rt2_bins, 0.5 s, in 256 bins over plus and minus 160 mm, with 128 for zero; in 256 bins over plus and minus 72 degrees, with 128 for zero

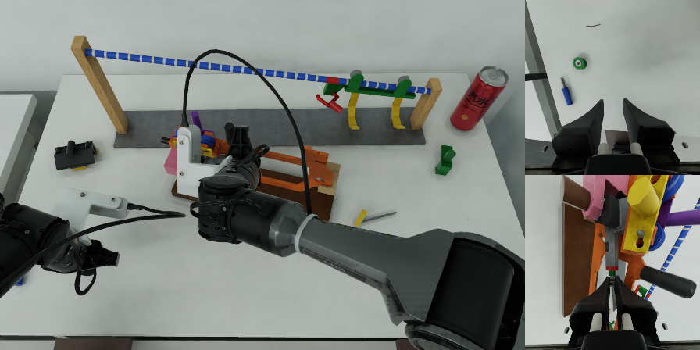R 340 29 145, 71 -7 -70, 70 -2 71, 6. L 197 310 72, 17 19 -97, -8 -98 -20, 29. Camera -4 -7 705, 50 2 -87, 1 -100 -1

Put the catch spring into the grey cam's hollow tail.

0 129 131 126 128 128 128 255 128 128 128 128 128 128 170
